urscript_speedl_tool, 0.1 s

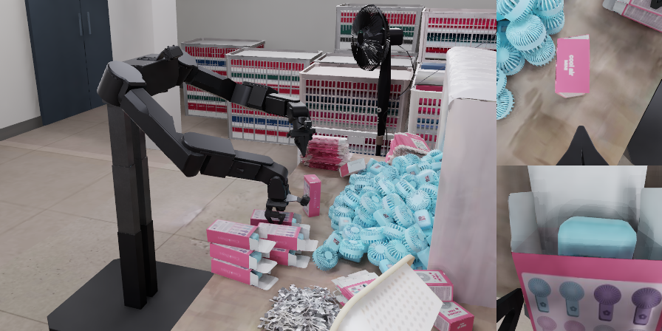R 102 788 1623, 2 98 17, -21 17 -96, 92. L 216 653 1924, 10 83 -55, -98 -2 -21, 0. Camera 866, 0 34 94, 100 0 0

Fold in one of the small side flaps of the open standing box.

speedl(in_tool([-0.002, 0.003, -0.001, -0.01, 0.02, 0.05]), a=5) # right
rq_move(22) # right
speedl(in_tool([0.000, 0.000, 0.000, 0.00, 0.00, 0.00]), a=5) # left
rq_move(255) # left
